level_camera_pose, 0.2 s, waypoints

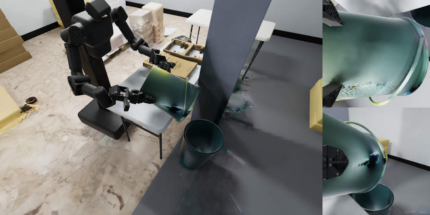R -57 774 739, 92 39 10, -38 92 -12, 0. L 30 788 968, 22 23 -95, 43 -90 -12, 108. Camera 1010, -1 75 66, 100 1 0
R486693435592539510462592488000 L507697492522523405543410488108

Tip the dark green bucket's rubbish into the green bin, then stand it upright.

R489694442591540515462592487000 L506692488520520404543410490108
